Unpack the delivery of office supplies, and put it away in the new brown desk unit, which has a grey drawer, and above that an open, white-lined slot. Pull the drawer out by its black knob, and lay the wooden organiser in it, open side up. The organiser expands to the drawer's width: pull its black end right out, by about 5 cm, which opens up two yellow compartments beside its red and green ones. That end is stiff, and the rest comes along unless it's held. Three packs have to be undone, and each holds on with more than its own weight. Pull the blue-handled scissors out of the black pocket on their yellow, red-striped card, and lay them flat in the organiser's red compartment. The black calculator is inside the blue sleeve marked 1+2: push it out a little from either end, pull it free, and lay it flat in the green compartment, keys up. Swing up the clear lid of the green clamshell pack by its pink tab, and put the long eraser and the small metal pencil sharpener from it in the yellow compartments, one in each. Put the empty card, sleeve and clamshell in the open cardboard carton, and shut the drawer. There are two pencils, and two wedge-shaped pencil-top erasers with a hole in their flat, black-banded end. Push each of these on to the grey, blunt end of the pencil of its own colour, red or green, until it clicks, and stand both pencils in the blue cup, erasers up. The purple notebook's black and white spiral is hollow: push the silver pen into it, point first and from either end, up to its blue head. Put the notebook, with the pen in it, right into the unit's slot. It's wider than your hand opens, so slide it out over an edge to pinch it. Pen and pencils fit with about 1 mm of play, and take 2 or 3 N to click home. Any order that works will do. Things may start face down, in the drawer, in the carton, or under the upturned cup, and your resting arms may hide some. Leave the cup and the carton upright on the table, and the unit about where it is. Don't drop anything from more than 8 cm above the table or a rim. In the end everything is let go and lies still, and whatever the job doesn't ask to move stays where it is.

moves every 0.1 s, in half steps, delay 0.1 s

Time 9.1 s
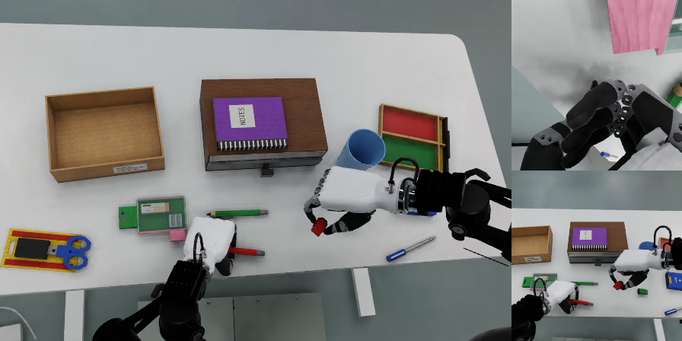C568 R559685299448556435423503564019e651628268 L526718295565575495507500600010e456670220

R469434517439528542490 L505438503469498438494e491494474
R464454514437528542490 L514456490462498429494
R462466512437526542490 L514464492463496431494
R461484510434526541490 L523470494462496429494
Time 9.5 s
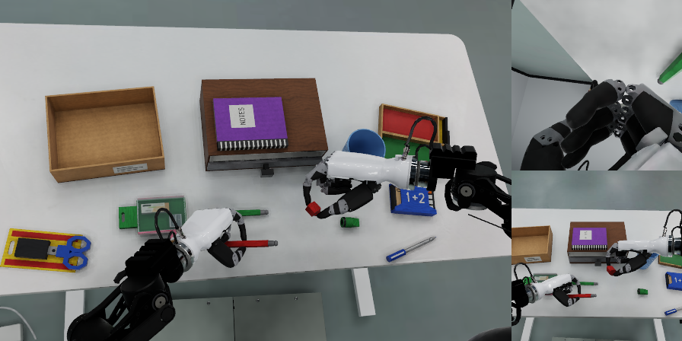C568 R551674303424502435436514575019e649636268 L532708294594528482512523597010e457670219

R461496509437526542490 L529476494462496428494
R464518506435526543490 L532482497463496425494
R464528506435526543490 L534484501463496425494
R479524499463514523490 L530490502461496424494
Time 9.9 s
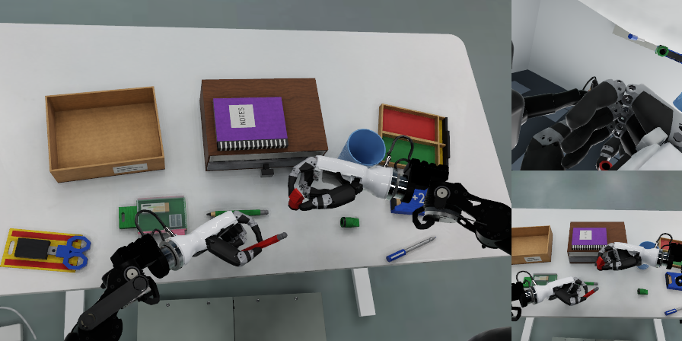C568 R545676305421457458443529577019e646645268 L538705292596477483525538589010e462674221

R493512496491502505490 L526492505463494423494
L518480514472496443494e537514536
L513466519484498463494e513500532
L497472519498498484494
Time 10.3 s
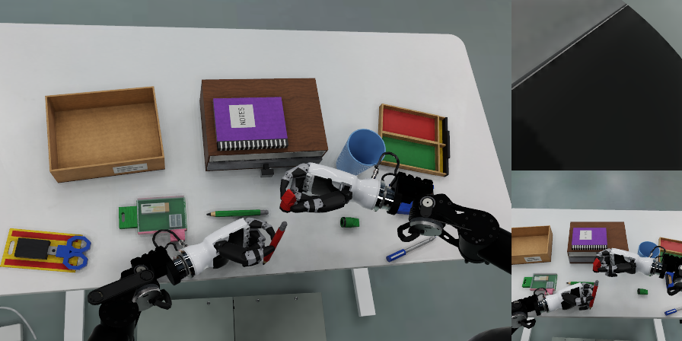C568 R544677304421453460443531576019e644650267 L543701294578438495540544581010e470677226

L497488505
L498494499
L497494497
L497494497
L497494497
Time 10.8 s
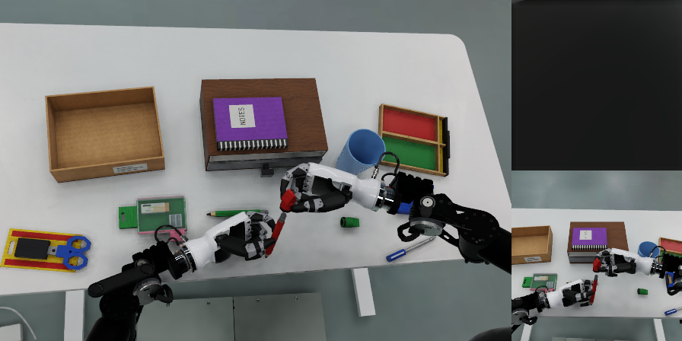C568 R544677304421453460443531576019e644650267 L543701295577437495540543581010e470677228

L499496498
hold
hold
hold
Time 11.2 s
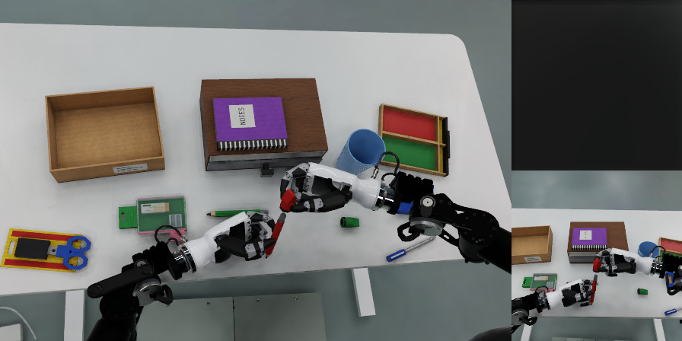C568 R544677304421453460443531576019e644650267 L543700295577436495541542581010e470677227

hold
L501496502
L501492504499500498494
L500488506
L500488506e482490509
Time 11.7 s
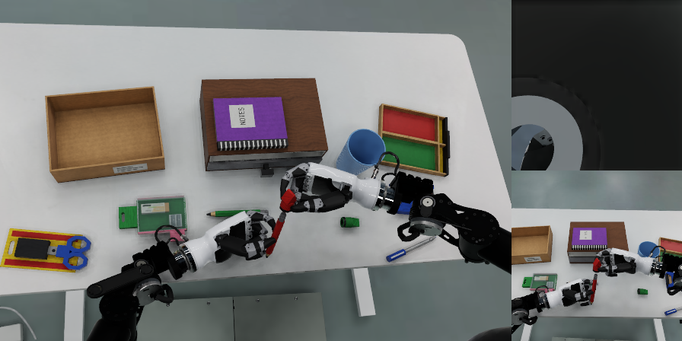C568 R544677304421453460443531576019e644650267 L543699295576435495541542581010e469677228

L499492504e478488512
L494492510
L496490509
L498490507
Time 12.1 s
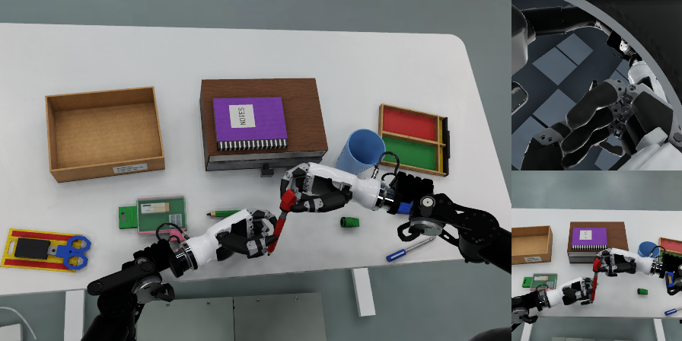C568 R544677304421453460443531576019e644650267 L543697296576435495542542581010e467676229

L498490507
L498490509
L498492509e484490511
L498490509e482488511
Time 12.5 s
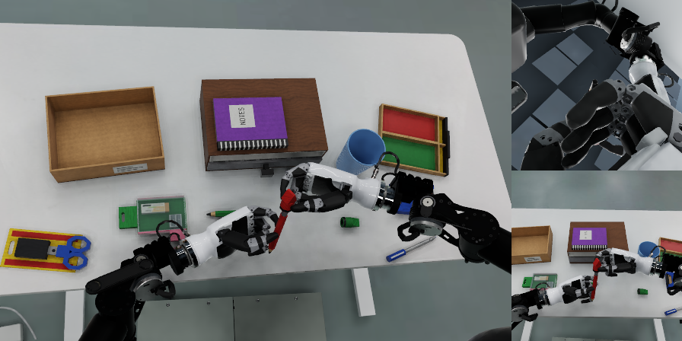C568 R544677305421453460443531576019e644650267 L543695297576435496541542581010e466675230

L498488509
L500488506
L499490504
L500488506
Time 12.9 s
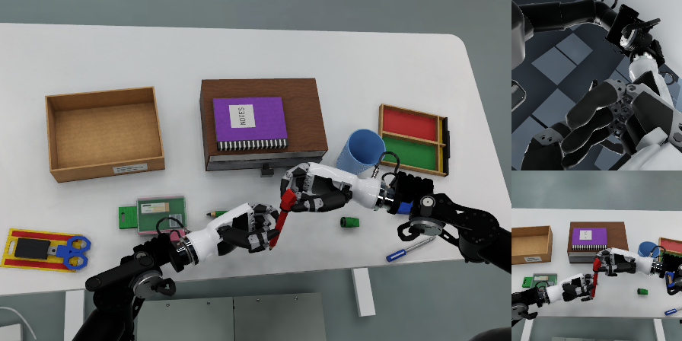C568 R544677305421453460443531576019e644650267 L543693298576435495541542581010e465674231

L500488506
L500488506
L500488506
L500486508
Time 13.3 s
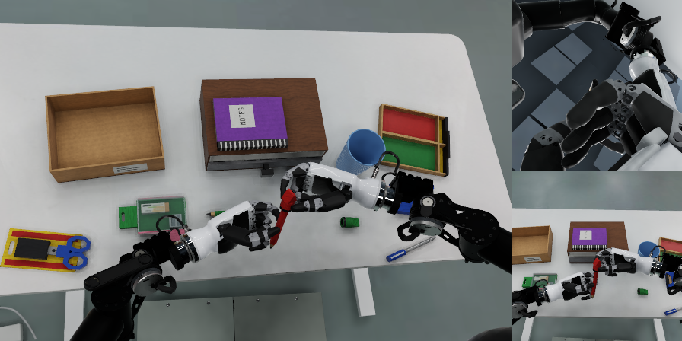C568 R544677305421453460443530577019e644650267 L543692299576436495541543580010e464673231

L500500500500500500494
L500500500
hold
hold
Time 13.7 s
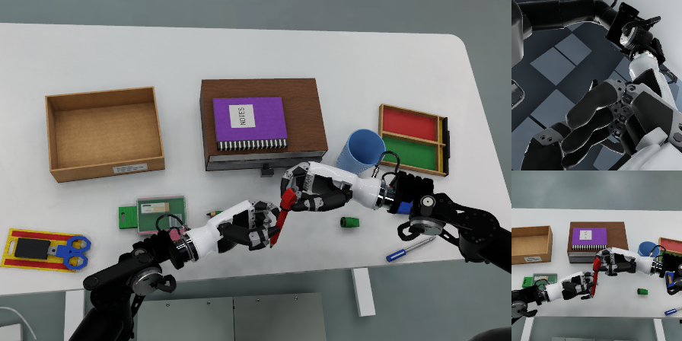C568 R544677305421453460443530577019e644650267 L543692299577436495541543580010e464673231

hold
L500498500500500500526
L500498500500500500526
L501498502500500500516
R501494502 L499502502500500500505
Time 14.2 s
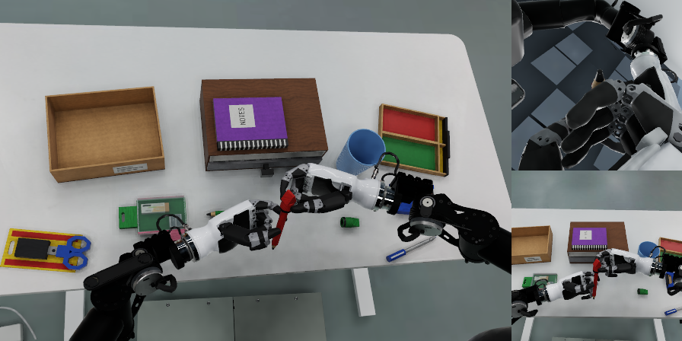C568 R544678304421454460443531576019e644650267 L543692299576435495541543580026e464673231

R501494502
R501496502
R501496502
R527472507503508497490 L482518501
R551446511507516494490 L459536503501500502500
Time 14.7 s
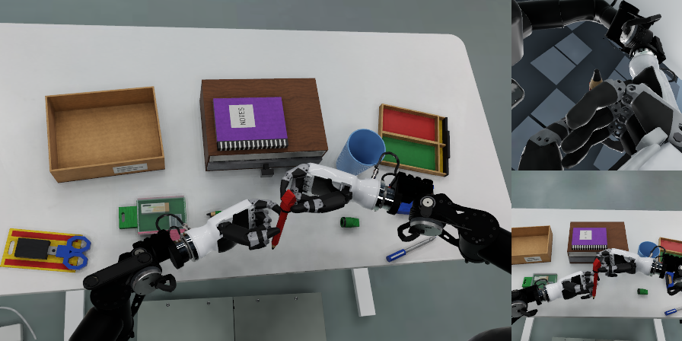C568 R545675304420454461445531577019e647648265 L542693299576435494542542580026e463672231

R570444535509524489490 L457540510514498536500
R574452552511526487490 L464532514527496567500
R575464569513526488490 L459524524533496576500
R572474576511524489490 L459530526533498576500
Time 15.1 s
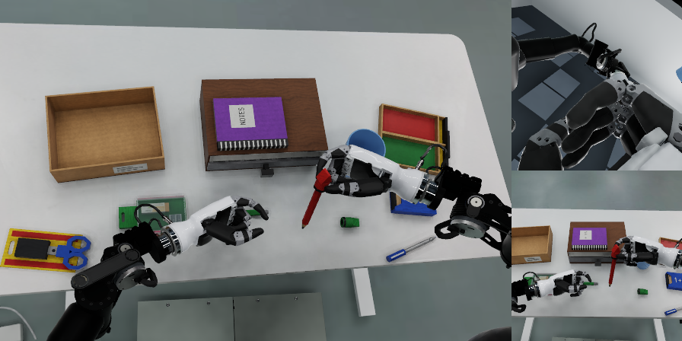C568 R560665314411463473461528588019e656639260 L534701301595471489523542588026e456667232

R571486580509522489490 L463530533533498576500
R570490583509522489490 L468528534533498576500e466456522
R569494585510522491490 L472528535535498575500e479464529
R567496585508520492490 L473524538537498575500
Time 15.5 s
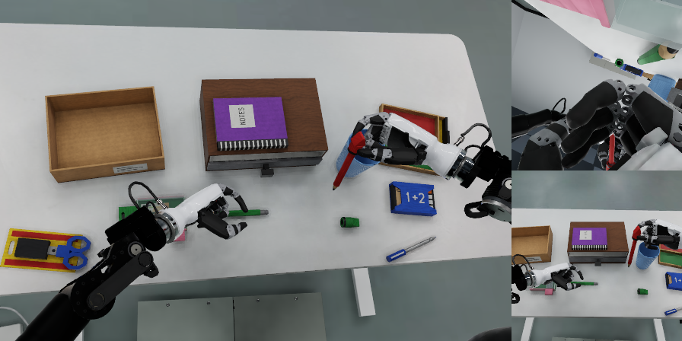C568 R576663333405472487480524595019e658635260 L526711309592538491499524597026e450660236

R566500584508520490490 L484524531534498574500
R564502584509520489490 L492524525534498572500
R566506582509520489490 L506528515527500553500
R567508579510522491490 L513534509518500535500
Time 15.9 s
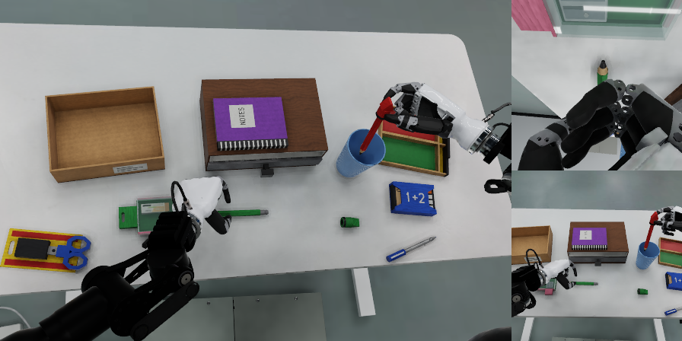C568 R588664348402479498494520598019e656635262 L522715314566575505493500600026e454662239

R540504547507514494490 L509532495505498517500
R510500514 L520540466489498499500e536538465
L507512488
hold
